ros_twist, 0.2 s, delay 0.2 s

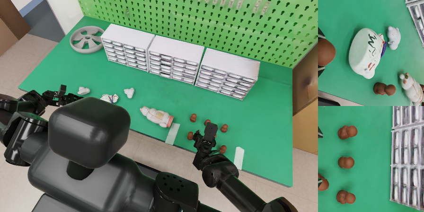R 394 -299 149, 77 3 -64, 3 -100 0, 55. L 352 445 37, 44 -72 -53, -85 -52 0, 34. Camera -16 -218 1040, 46 20 -87, 39 -92 0

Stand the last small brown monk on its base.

right_twist: {linear: {x: 0.000, y: 0.000, z: 0.000}, angular: {x: 0.00, y: 0.00, z: 0.00}}
right_gripper: {position: 0.055}
left_twist: {linear: {x: 0.000, y: -0.001, z: -0.003}, angular: {x: 0.00, y: 0.00, z: 0.00}}
left_gripper: {position: 0.000}
